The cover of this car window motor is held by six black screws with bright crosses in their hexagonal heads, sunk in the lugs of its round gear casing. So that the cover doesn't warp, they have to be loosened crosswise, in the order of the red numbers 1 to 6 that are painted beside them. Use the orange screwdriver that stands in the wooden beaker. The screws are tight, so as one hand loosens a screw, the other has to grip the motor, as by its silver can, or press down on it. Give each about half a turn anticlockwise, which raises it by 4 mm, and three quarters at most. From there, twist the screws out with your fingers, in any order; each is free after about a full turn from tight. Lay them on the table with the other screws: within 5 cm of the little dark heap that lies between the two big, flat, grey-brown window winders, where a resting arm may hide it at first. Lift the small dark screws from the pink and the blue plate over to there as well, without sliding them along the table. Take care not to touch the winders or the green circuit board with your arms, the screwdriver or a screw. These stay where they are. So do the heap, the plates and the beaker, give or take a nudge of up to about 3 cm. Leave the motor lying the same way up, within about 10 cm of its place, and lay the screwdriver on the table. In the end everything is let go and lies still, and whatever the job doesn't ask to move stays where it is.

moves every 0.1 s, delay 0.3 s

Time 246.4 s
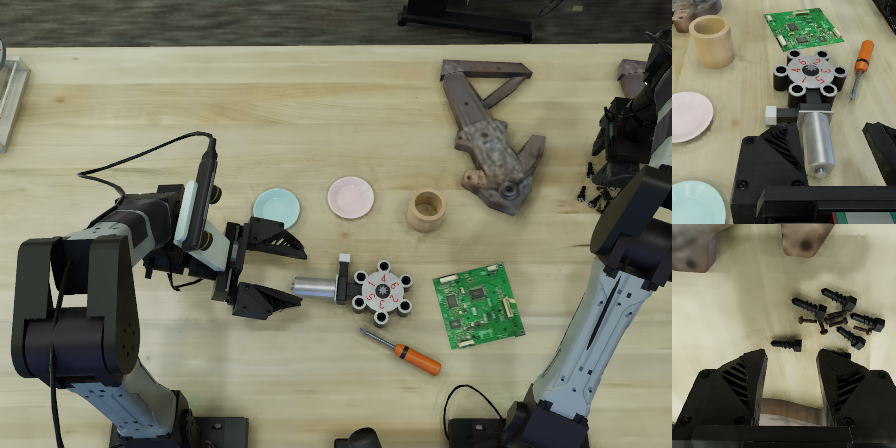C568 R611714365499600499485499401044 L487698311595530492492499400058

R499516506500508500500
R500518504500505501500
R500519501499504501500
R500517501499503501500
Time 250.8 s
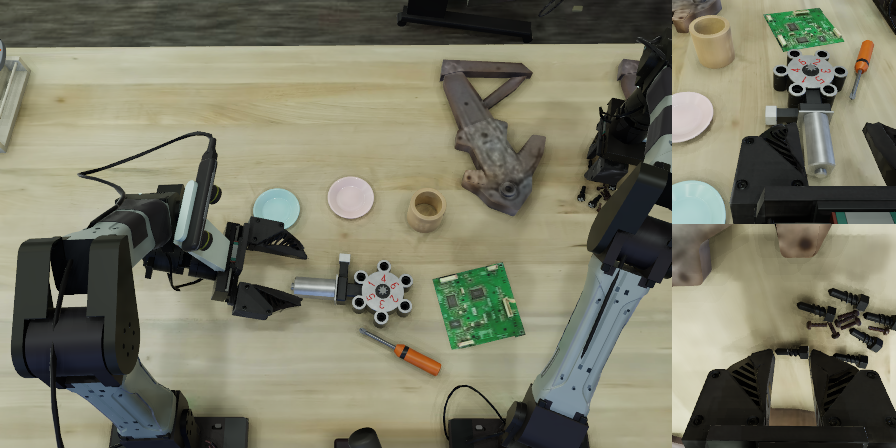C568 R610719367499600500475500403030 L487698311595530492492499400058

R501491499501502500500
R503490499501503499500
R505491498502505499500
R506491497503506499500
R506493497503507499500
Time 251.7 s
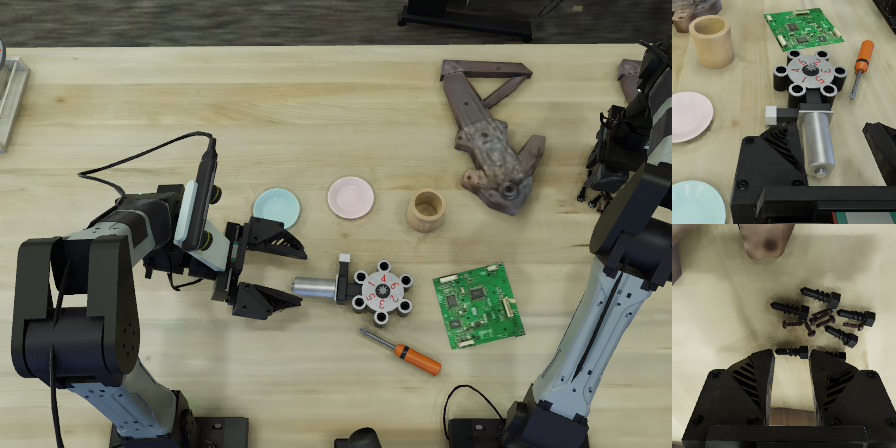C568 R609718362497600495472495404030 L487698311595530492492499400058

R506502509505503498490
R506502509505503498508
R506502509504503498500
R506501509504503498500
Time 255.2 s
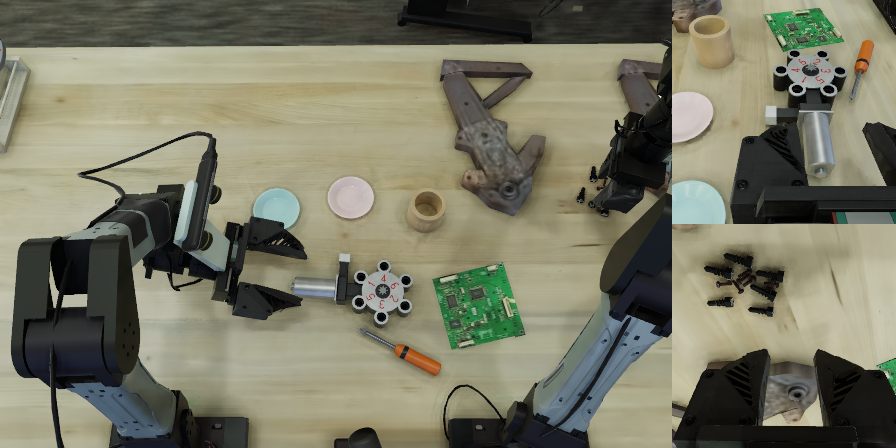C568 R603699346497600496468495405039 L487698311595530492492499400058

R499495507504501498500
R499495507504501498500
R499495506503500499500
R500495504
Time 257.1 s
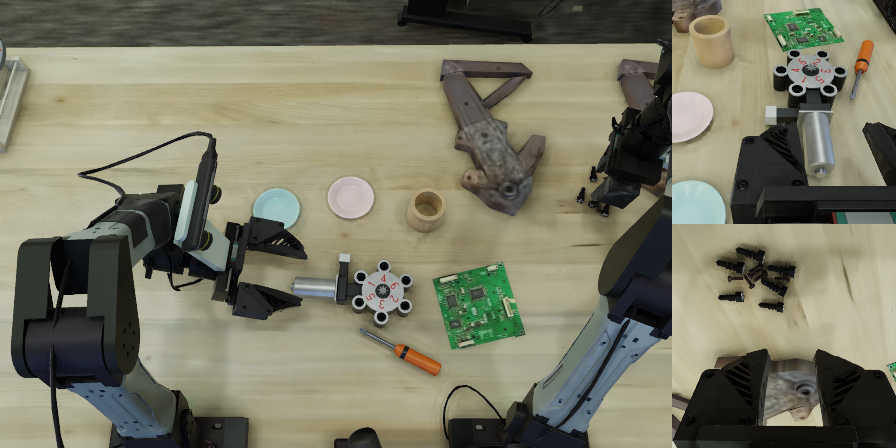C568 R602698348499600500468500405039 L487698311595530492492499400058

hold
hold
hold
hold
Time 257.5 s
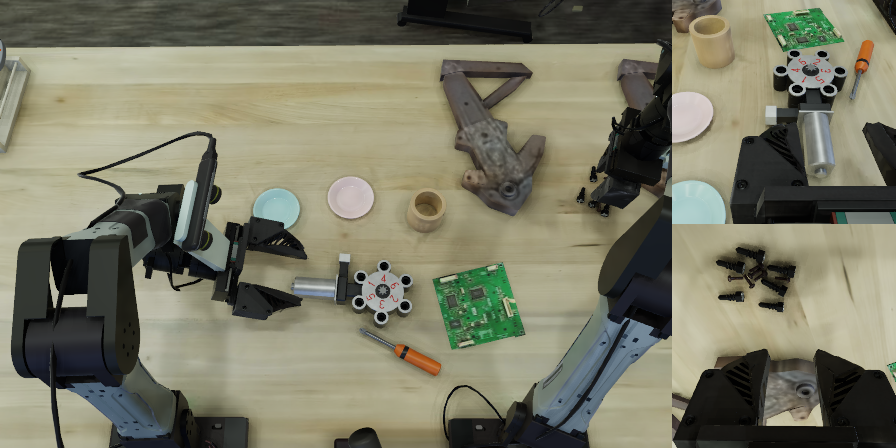C568 R602698348499600500468500405039 L487698311595530492492499400058

done
